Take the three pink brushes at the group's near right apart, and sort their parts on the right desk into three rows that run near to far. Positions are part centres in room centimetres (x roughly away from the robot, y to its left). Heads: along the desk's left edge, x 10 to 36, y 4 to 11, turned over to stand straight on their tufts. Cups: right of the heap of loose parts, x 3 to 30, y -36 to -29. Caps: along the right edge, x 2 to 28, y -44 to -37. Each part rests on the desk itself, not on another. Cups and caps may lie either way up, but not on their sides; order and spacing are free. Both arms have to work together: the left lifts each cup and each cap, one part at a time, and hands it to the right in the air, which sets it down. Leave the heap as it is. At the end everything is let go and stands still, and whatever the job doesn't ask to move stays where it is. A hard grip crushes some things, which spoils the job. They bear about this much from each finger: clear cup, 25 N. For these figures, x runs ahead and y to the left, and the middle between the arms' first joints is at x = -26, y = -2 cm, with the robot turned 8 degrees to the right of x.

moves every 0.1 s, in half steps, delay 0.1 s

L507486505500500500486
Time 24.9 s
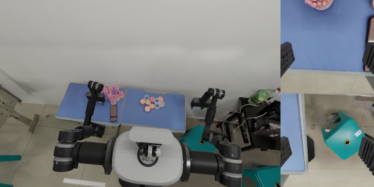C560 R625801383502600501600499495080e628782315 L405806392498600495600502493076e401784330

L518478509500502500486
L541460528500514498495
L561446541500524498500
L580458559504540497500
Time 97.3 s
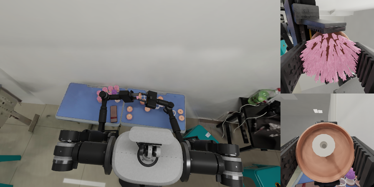C560 R496764391405470510511500599051e585789300 L498765391595471490471404502049e430790313

R500500500500500500495
R500500500500500500495 L500500500500500500518
R500500500500500500495 L500500500500500500518
R518506497500500500505 L484506502500500500506e452510501
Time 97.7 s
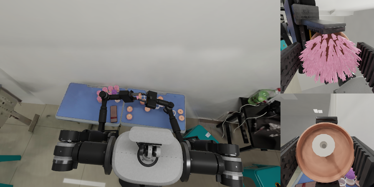C560 R495764390405470510511500599051e587790300 L498765391595471490471404502066e427791313

R538512496e536510497 L470510502e432512502
R561538501499500490500e558514495 L436532508502500512500
R578562505497500482500 L411538515505498521500
R513572522492506459500 L415542525509498543500
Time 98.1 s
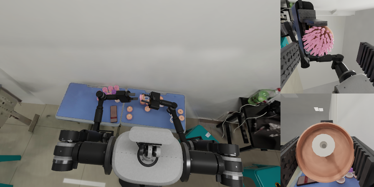C560 R507771390404475510510500599051e594790301 L486770392597477490477403501066e414791316

R445578537486510435500 L428544531513500563500
R424558534490506433500 L438538532516500566500
R424552536492506430500 L444534533516500566500
R422546536492508430500 L448532530516504566500
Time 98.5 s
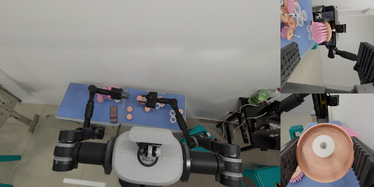C560 R494789398406529517519506598051e598785311 L473780399596527491526404492067e397786325

R422542536492508430500e440422600 L448530530516506566500
R422550536492508432500e409406597 L446530532516506566500
R422554534490508435500 L446530532514506567500
R444580520493504453500 L448528532514506567500
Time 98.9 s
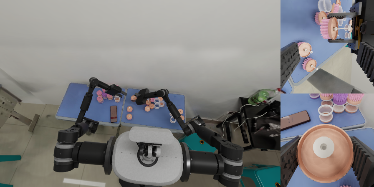C560 R480805406436575518530502595051e587770328 L461788405570571493569430481067e388776338

R459596510498502472500 L450528532514506567500
R484598500498502486500 L450530530512508567500
R491572495 L450532530510510565500
R499550496 L456548529507508560500
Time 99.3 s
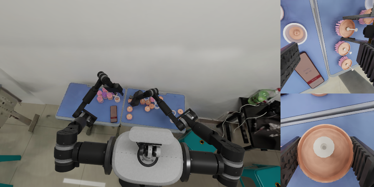C560 R475823408446582519530498595051e576761333 L450796412525597498593475472067e387765350

R499530496e501492506 L461566526506506552500e532482526
R498512498e503490510 L480558513502504530500e523502505
R502504500 L498544500500502510500
L500522498
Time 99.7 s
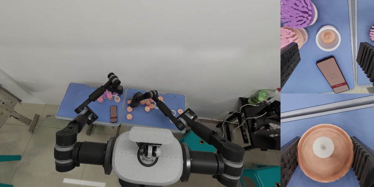C560 R474826407445582518531499595051e575761333 L444807416500600500595500470067e390762354

L502506498
hold
hold
hold
R500500500500500500514 L500512498
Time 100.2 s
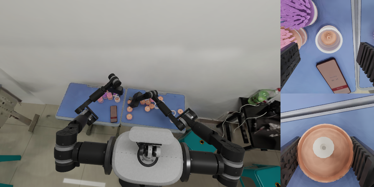C560 R474826407445582518531499595051e575761333 L444808415500600500595500470067e390763354

R500502500500500498513 L500522498
R506486499 L497546496
R508468497 L497566494
R518444497 L497562490
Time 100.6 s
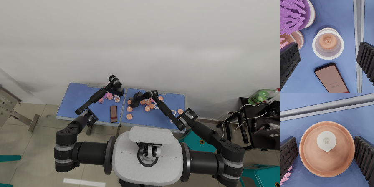C560 R475824406446582518531500595064e577761334 L444817415500600501595500470067e390765352

R525422494e545498519 L497552492
R522438499e539492520 L497536496
R519460503 L497524496
R509480503 L498512498
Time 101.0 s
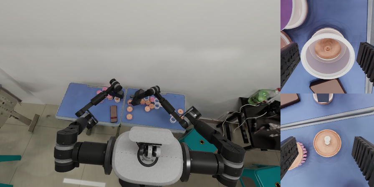C560 R479811405446582518531499595064e583760336 L444825415500600500595500470067e390768349

R502496502 L500504498
hold
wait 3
L500500500500500500495
L500500500500500500495
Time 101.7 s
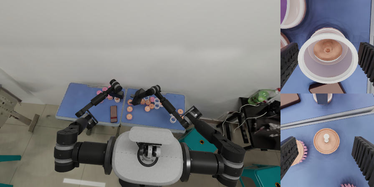C560 R479810405446582518531499595064e584760337 L444825414500600500595500470064e390768349

L500500500500500500493
L500500500500500500493
L500500500500500500493
L500500500500500500493
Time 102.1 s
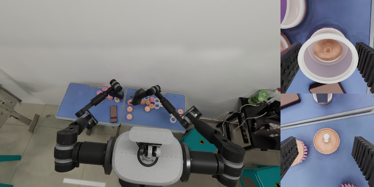C560 R479810405446582518531499595064e584760337 L444825414500600500595500470055e390768349

L500500500500500500493
L500500500500500500493
L500502500500474500493
L498504500500448500493
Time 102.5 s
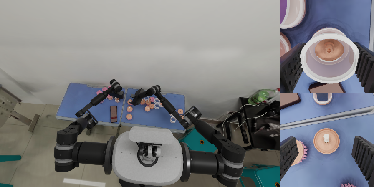C560 R479810405446582518531499595064e584760337 L443825415500600501598501478048e391769348

L502504498500428498495
L503504495500412498495
L505506495500408498506
L505506495500408498500
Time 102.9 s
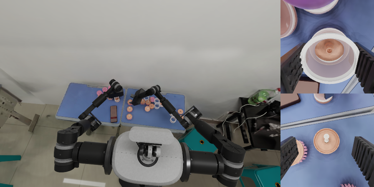C560 R479810405446582518531499595064e584760337 L443825415500600501591500542048e398774344

L507506495498408498500e568530470
L507506495498408498500e572526471
L511506492500406498500
L507506493500408498500
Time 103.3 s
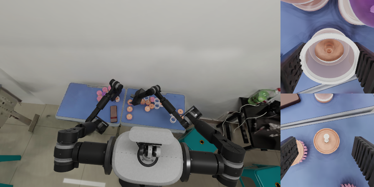C560 R479810405446582518531499595064e584760337 L442826416499600502538499593048e410778339

L509498493497438496500
L509488495498468498500
L504492499500486500500
L504496499e490498503
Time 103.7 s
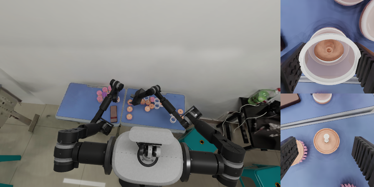C560 R479810405446582518531499595064e584760337 L443825414499600500507500600048e417780337

Le488500504
L496500501
hold
hold
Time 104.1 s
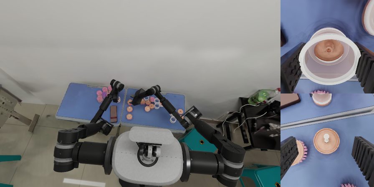C560 R479810405446582518531499595064e585761337 L444825414500600500506500600048e417780337

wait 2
R504492499500500502506 L500482500
R508486497500500502506 L498462500
R519474493501498504500 L517432493500514486500
R527464490501498508500 L534408487500526474500
R541458488503496520500 L546420483504540457500e475496506
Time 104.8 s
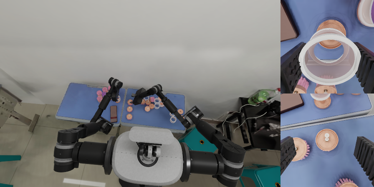C560 R482804404443580518529499596069e591763335 L447812411509600498517500599048e416779338

R550452482505492532500 L555442476508554444500e465508493
R564462482508492537500 L543454475516552445500
R568468480508492541500 L545458475518550443500
R571474477506494542500 L544460473524546442500
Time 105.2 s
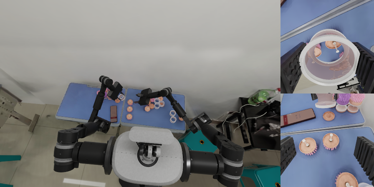C560 R492793399421559516521501598069e606774327 L460800406550586495552474581048e411780336

R571476475507494544500 L545460475528542441500
R569476475507494544500 L544464471532540441500
R569476475504494542500 L544462473537534440500
R565472474506494542500 L546462471539528439500
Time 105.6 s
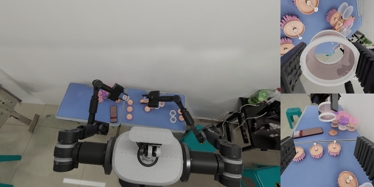C560 R506784394405528513514501599069e617784313 L470790400582556492552430550048e410785328

R561468473506494542500 L546462471541524439500
R507472481503496532500 L552464472545518439500
R454480491502498524500 L561466473547514438500
R437484495502498514500 L579474474537508452500e534516460
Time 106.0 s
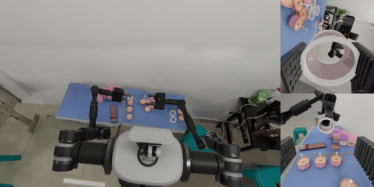C560 R509778390401503511511499599069e615789305 L482781394598515491516402510048e415790319

R438496503 L596482478525502464500e536512468
R454496503 L574494481511502482500
R466494501 L551500490
R474498502e470500501 L526498496e482504501
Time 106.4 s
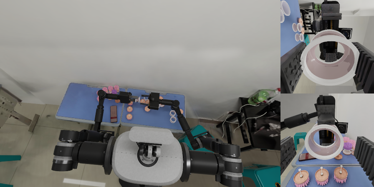C560 R500778390401501511511500599069e607789305 L497779391600500491500400499048e420792314

R480500501e474500500 L508498497e460504504
R488496502 L495508497
L498502498
hold
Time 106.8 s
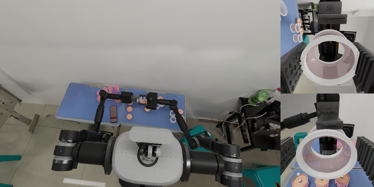C560 R496777390401501510510499599069e604789305 L498778391600500491500400499048e417792314

hold
R500500500500500500495
R500500500500500500495
R500500500500500500493
R500500500500500500493
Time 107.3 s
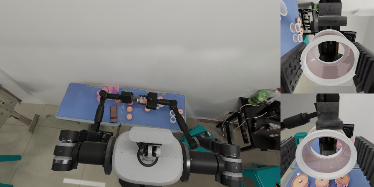C560 R496777390401501510510499599061e604789305 L498778391600500491500400499048e417792314

R500500500500500500493
R500500500500500500493
R500500500500500500493
R500500500500500500493
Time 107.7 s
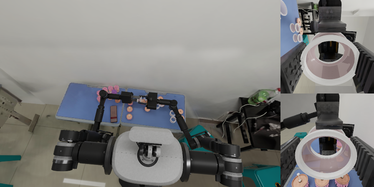C560 R496777390401501510510499599052e604789305 L498778391600500491500400499048e417792314

R500500500500500500493
R500500500500500500493
R500500500500500500493
R500500500500500500495
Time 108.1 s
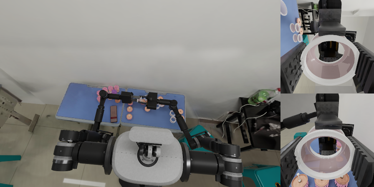C560 R496778390401501510510499599047e604789305 L498778391600500491500400499048e417792314

R500500500500500500495 L500502500500500500519
R500500500500500500506 L498500500500500500519
R518500499 L484500502500500500506e466500505
R536500497 L468500503e453500507
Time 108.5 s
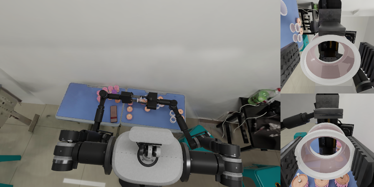C560 R497777390401501510510499599047e606789305 L497778391600499491499400500067e414792315

R572504495497500494500 L433510510502500512500
R602508495492500489500 L410512518503500518500
R615522501481504468500 L409520528506500542500
R616532507468506448500e616466531 L418528535507500562500
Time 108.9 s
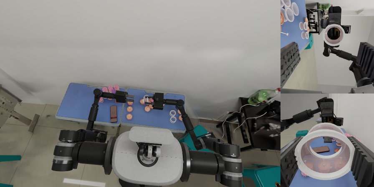C560 R515780389401513510511509599047e619787306 L482782394598517491517401499067e402790319

R609534514467508440500e603450551 L426526535510500565500
R598530520466514438500 L435526536508500568500
R594530518468518438500 L439524536508502568500
R594528520470518438500 L439522536510502565500e478444572
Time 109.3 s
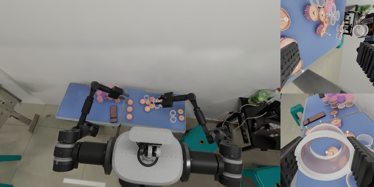C560 R540789391423563508533530589047e638775319 L465790402573568493568427494067e389779335

R592526521473522439500 L439522536510502565500e492444568
R588524521477526439500 L443520537508502566500
R588526517479528438500 L443522537508502566500
R584524520481530438500e472448557 L443524535508502566500
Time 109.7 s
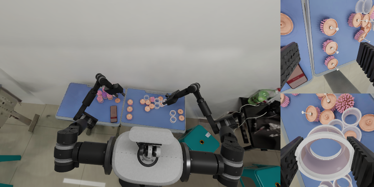C560 R558796394457590504561525575047e641763330 L454795408536593496593464491067e387769347

R582540518487532439500e464464544 L448542530507502558500
R575556515489530443500 L456560527505502550500
R548586509492518463500 L476556514502500530500
R519608505497510480500 L494542503501500510500
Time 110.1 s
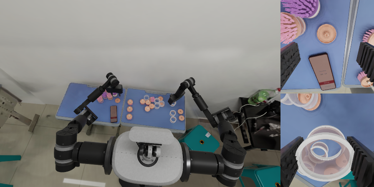C560 R574808398496600502582502558047e636758337 L443806414501600500599499490067e389762354

R508596497499504490500 L498522500
R499574494 L500506498
R499548494
R501528494e490518487
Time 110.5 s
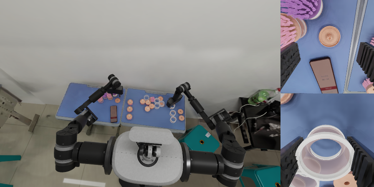C560 R576826397501600501582499557047e633762335 L443808414500600501600500490067e389763353

R500512498e491512491
R498506498
R500502500
hold
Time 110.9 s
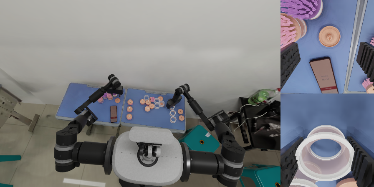C560 R576827397501600500582499557047e633763334 L443808414500600501600500490067e389763353

hold
R500500500500500500517 L500514500
R500500500500500500517 L500528498
R498484500500500500505 L499558494
R500468500 L501582492
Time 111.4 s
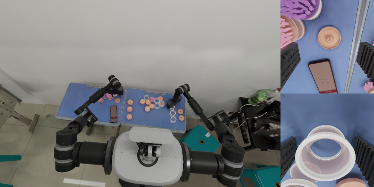C560 R576827396501600500582499557064e633763334 L444814415500600502600500490067e389765351

R500440502 L500580490
R500418502 L499568490
R499432504 L499546494
R499454504 L499528496
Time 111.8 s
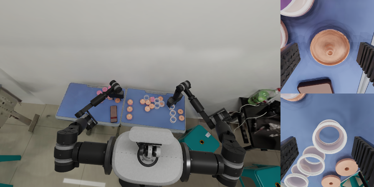C560 R575813396501600500582499557064e633760337 L444828413500600501600500491067e389769348

R500478502 L500514498
R500494502 L500504498
hold
hold
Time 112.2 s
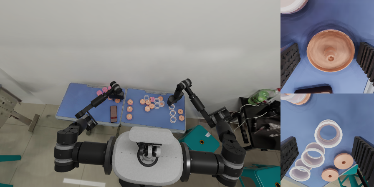C560 R575810396501600500582499557064e633758338 L443830413500600501600500491067e389770347

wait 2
R500500500500500500506 L500502500500500500495
R500500500500500500506 L500506500500500500495
L500504500500500500490
L500502498500500500490
L502500500500500500490
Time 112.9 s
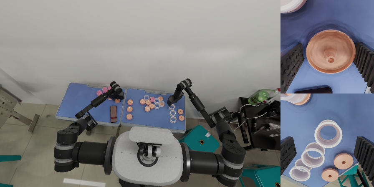C560 R575810396501600500582499557069e633758338 L443830413500600501600500490055e390770347

L500500500500500500490
L500500500500500500490
L500500500500500500490
L500500500500500500495
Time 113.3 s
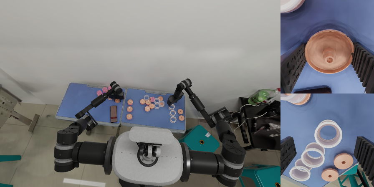C560 R575810396501600500582499557069e633758338 L444830413500600501600500490051e390770347

L500500500500500500495
R490486498500500502500 L500482500500500500495
R477474495 L500464500500500500505
R450454493503488520500 L516430496498500488500
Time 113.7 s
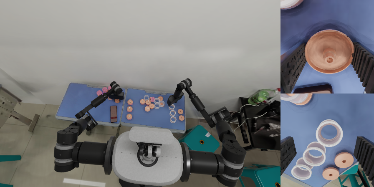C560 R574808396501600500583499556069e633758338 L444828412499600500599501490051e389770347

R424436489506478538500 L528404488498500476500
R424444489511474549500 L546412481497500454500
R423458487515468558500 L563428472494500434500
R429468484517470560500 L558438469494498430500e493548442
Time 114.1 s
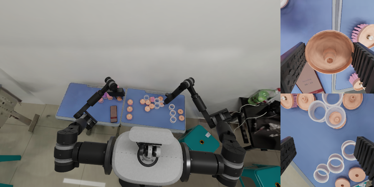C560 R554794394463593505563522574069e634763334 L455809408533594496594466489051e387772344

R429470484521472560500e506568434 L556442467494498432500e507552436
R431472482525474559500e493574426 L558444467492498430500
R427472483527476561500 L558442467492498430500
R427474483529480560500 L556442469492498430500
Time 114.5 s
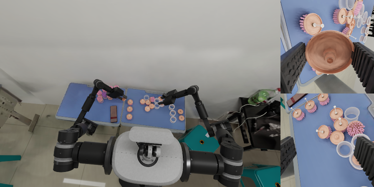C560 R539786392424564509532526591069e634776320 L467795401577564493563423492051e389781331

R425474483531482560500 L558444469492498430500
R419478484533486560500 L566446468490498431500
R413480489533490560500 L574446467490500431500
R398486493528494550500 L585462473492500449500e594526455
